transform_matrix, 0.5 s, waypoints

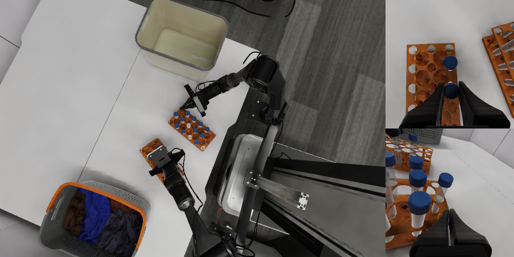R 384 -177 71, 62 67 -40, 78 -55 29, 0. L 370 56 104, 41 -26 -87, -56 -83 -1, 20. Camera 270 8 1033, 3 -12 -99, -92 -39 1
right matrix: 0.028 0.784 0.620 0.384 0.490 -0.552 0.675 -0.177 0.871 0.285 -0.400 0.071; gripper: 0.000
left matrix: 0.721 -0.560 0.408 0.370 -0.494 -0.828 -0.263 0.056 0.485 -0.012 -0.874 0.104; gripper: 0.020

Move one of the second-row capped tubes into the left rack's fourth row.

right matrix: 0.058 0.792 0.608 0.380 0.503 -0.549 0.668 -0.179 0.863 0.266 -0.430 0.061
left matrix: 0.716 -0.567 0.406 0.369 -0.501 -0.823 -0.267 0.056 0.486 -0.012 -0.874 0.105; gripper: 0.035
